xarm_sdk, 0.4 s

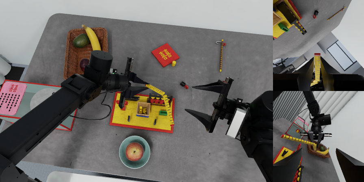R 336 -141 280, 16 99 -2, 76 -11 64, 69. L 397 -1 210, 21 -88 -43, 77 -12 62, 11. Camera 144 5 765, 38 4 -92, 11 -99 0
right.set_servo_cartesian([336.4, -141.4, 280.5, 92.0, -49.8, 169.1])
right.set_gripper_position(671)
left.set_servo_cartesian([397.4, -1.2, 209.9, 124.7, 40.9, 37.9])
left.set_gripper_position(107)

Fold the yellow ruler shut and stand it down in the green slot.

right.set_servo_cartesian([336.4, -141.3, 280.5, 92.0, -49.8, 169.1])
right.set_gripper_position(674)
left.set_servo_cartesian([401.7, -1.2, 200.8, 123.8, 40.2, 37.5])
left.set_gripper_position(0)
